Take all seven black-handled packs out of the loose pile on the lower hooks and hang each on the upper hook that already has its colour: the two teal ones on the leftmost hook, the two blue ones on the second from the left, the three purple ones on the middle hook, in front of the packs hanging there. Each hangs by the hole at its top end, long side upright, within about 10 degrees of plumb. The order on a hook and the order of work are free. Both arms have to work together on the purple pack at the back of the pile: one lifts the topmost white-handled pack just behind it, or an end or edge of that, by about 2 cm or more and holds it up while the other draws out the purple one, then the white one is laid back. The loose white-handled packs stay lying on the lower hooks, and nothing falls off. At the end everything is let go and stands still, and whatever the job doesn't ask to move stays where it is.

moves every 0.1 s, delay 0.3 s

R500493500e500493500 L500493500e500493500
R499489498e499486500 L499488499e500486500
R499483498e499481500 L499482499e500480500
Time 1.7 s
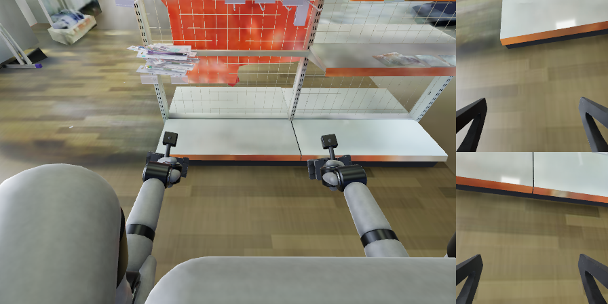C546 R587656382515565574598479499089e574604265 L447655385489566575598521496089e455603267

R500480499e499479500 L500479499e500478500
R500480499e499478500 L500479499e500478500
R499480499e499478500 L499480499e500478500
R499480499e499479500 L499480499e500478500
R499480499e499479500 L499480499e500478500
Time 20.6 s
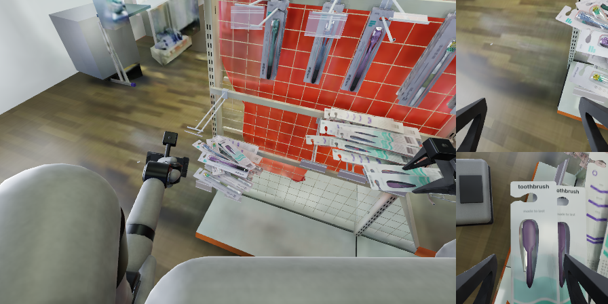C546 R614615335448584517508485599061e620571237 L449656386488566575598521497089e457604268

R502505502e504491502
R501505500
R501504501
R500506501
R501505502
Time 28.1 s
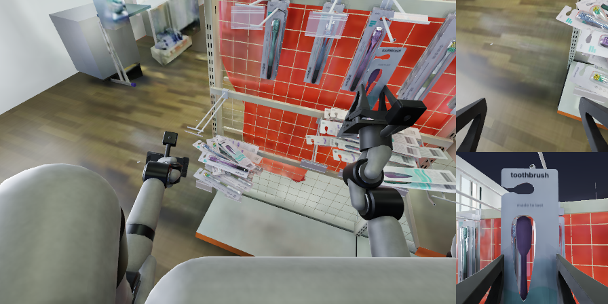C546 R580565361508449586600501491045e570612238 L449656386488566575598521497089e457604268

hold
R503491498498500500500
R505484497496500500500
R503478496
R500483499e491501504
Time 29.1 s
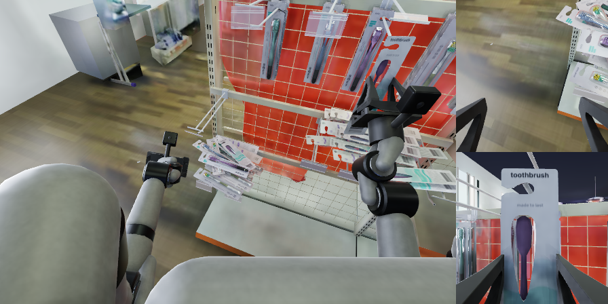C546 R582560361509453588599500490045e568612238 L449656386488566575598521497089e457604268

R499496500
R499497499
R499497499
R500498500
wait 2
R499497501
R498495503499501500500
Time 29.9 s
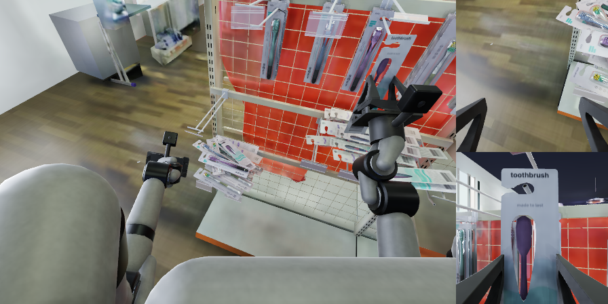C546 R582560361509453588599500490045e568612239 L449656386488566575598521497089e457604268

R499494505
R500493506
R502497507e493500508
R503501507e492500507
R502504506
R503504505
R503503506
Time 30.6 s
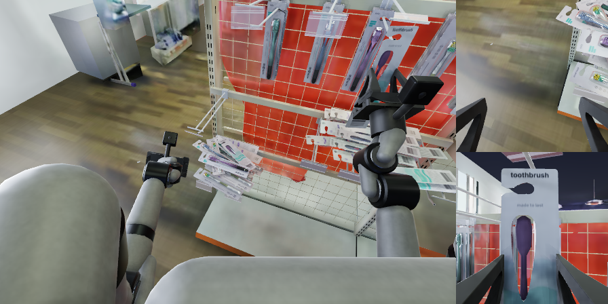C546 R582557363509452587599499489045e567613241 L449656386488566575598521497089e457604268

R503503506
R502500503
hold
hold
hold
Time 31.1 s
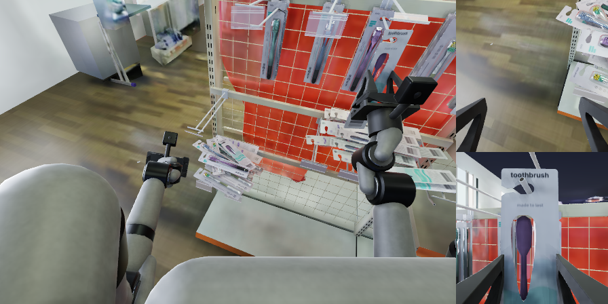C546 R583559366510454588599499489045e566613243 L449656386488566575598521497089e457604268

R504503505
R508506510501502501500
R512504521501503501500
R514500529501503500500
R510498522
R511498522
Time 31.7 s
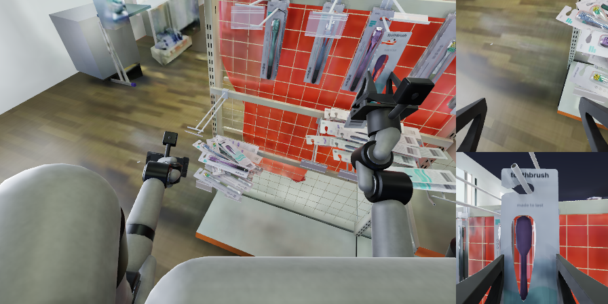C546 R585561368510454588599499488045e566613245 L449656386488566575598521497089e457604268

R512499527501502500500e496493529
R512499526e495492528
R510498525501502501500
R512498526501503500500
R512498526
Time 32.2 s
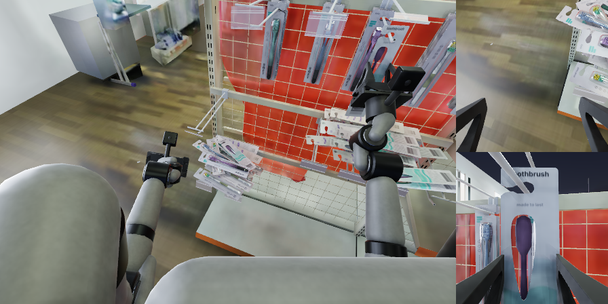C546 R591562382514453587599500484045e567610259 L449656386488566575598521497089e457604268

R507498514
R506498511
R506498511500502500500
R507501513
R505501510
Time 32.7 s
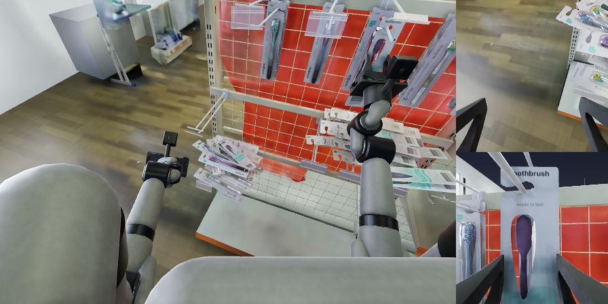C546 R595562393516452586598500482045e567606270 L449656386488566575598521497089e457604268

R505499508
R505498507
R505498506
R505498506
R505499506
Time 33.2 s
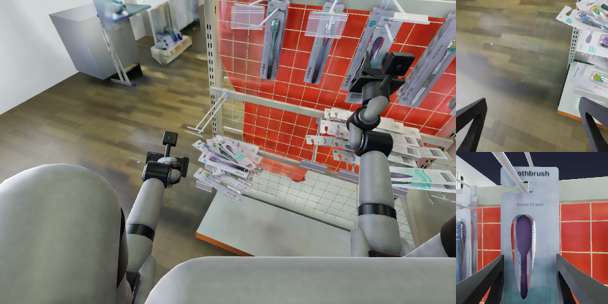C546 R597562398517453587598500481045e568603275 L449656386488566575598521497089e457604268

R505499503
R504498500
R503499499
R503499499
R503498499
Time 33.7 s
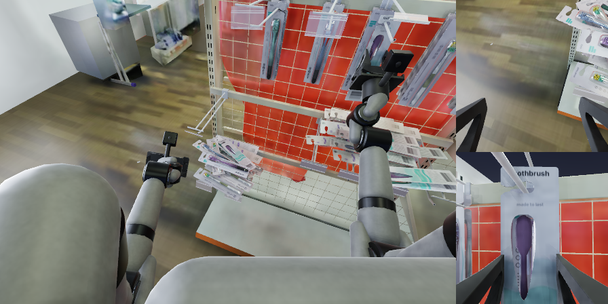C546 R599562401517453587598500481045e568602278 L449656386488566575598521497089e457604268

R503499499
R502499499
R502499499
R501499499
R501499500
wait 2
R500499500500501500517
R500499500500501500517
R499499500500500500512
R498499501
R498499501
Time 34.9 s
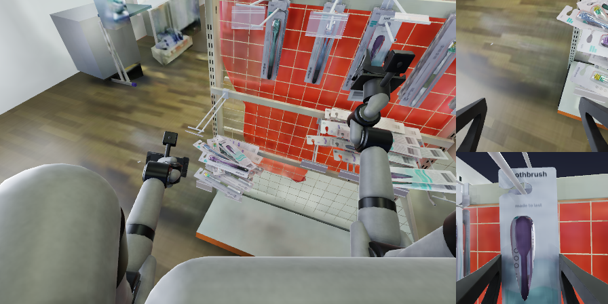C546 R599562401518453586598500480050e568602278 L449656386488566575598521497089e457604268

R498499501
R498499500
R495503486
R492508473
R493511477
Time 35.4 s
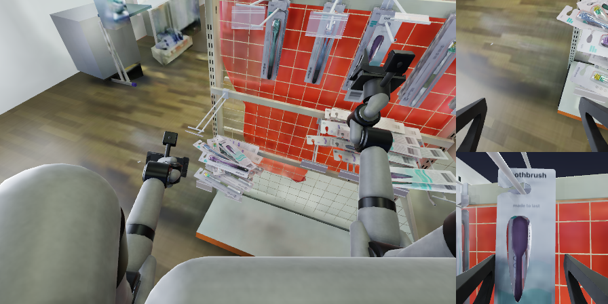C546 R600562401518453586598500480062e568602277 L449656386488566575598521497089e457604268

R499524482497496496500
R503527480497493491500
R505524478499492490500
R507527477497491491500
R506526476496490491500
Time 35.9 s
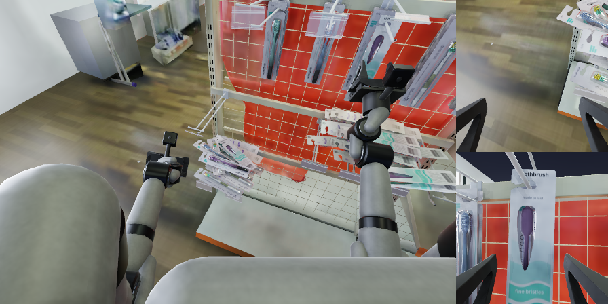C546 R597566393516452587598498482062e567606270 L449656386488566575598521497089e457604268

R508521478496492492500
R507522476494491492500
R507520473493489491500
R507512478495492493500
R506514478493491493500
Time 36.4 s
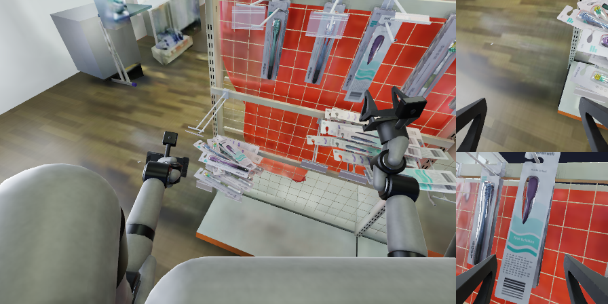C546 R600580380492457590598480499062e576609255 L449656386488566575598521497089e457604268

R505514474491488491500
R512514472489488489500
R507517474488487490500
R505515477487488491500
R506512479487489491500
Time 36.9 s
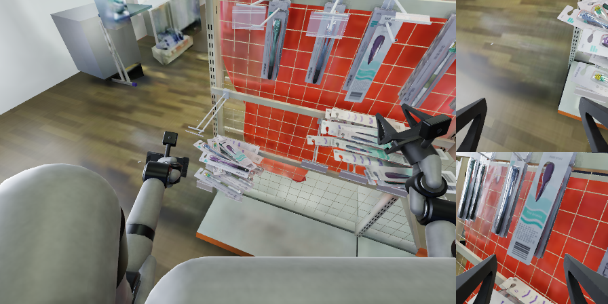C546 R605586369474468591593468516062e584607244 L449656386488566575598521497089e457604268

R504510481486488491500
R504510483486488490500
R503509485487489490500
R503509487486490491500
R503510488485490491500
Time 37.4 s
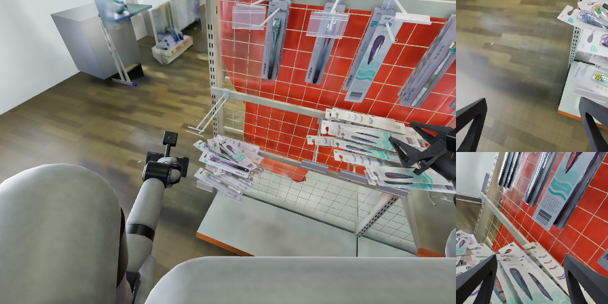C546 R610594357450497587579458544062e596600234 L449656386488566575598521497089e457604268

R503509489486490491500
R502508491486491491500
R502509492485491491500
R501509494485491490500
R502508495485491490500
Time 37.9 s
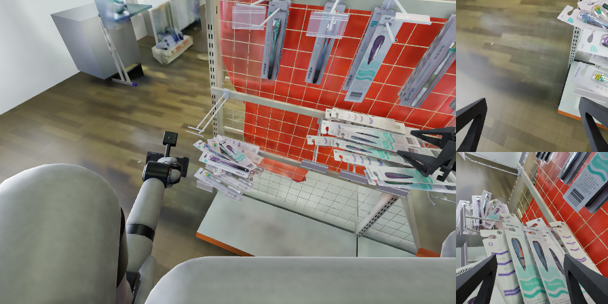C546 R611598351438526574561458567062e605592232 L449656386488566575598521497089e457604268

R502509495485491490500
R503507497486492489500
R502507498486491489500
R501508498485491490500
R501510498484491491500
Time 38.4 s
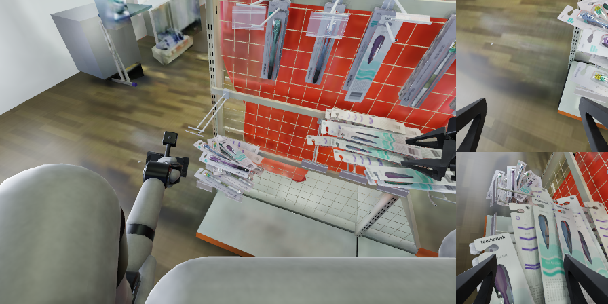C546 R611603348434551556545467583062e613584234 L449656386488566575598521497089e457604268

R502510497485491490500
R504509497486491491500
R504507498488492492500e514463520
R504504498491494494500e511466516
R502502498493494496500
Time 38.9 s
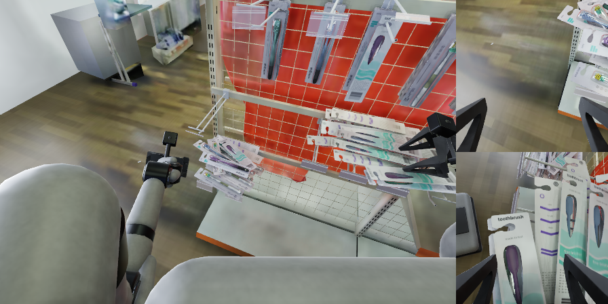C546 R612609346439574527524485596062e620571243 L449656386488566575598521497089e457604268

R501503498494495497500
R502503498494495496500
R503501499494494496500e504467518
R503498500496496497500e503472515
R504492504
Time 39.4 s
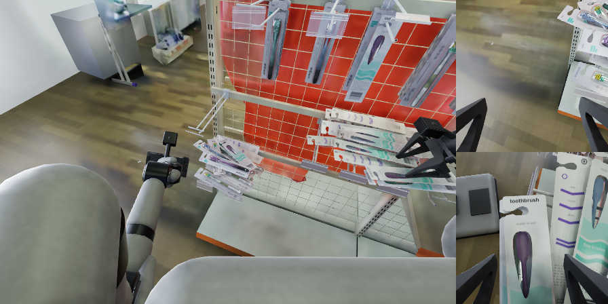C546 R614614344444582509514498599062e625558251 L449656386488566575598521497089e457604268

R501492504
R500497500
hold
hold
hold
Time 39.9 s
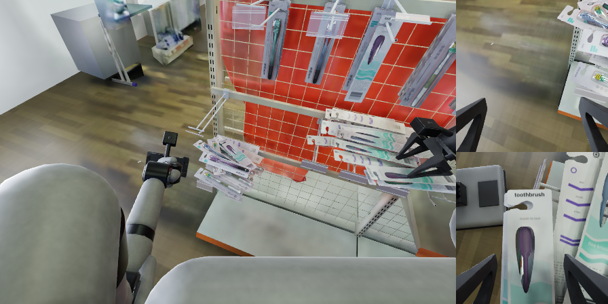C546 R615614344447585502509503600062e625551255 L449656386488566575598521497089e457604268

hold
hold
hold
hold
hold
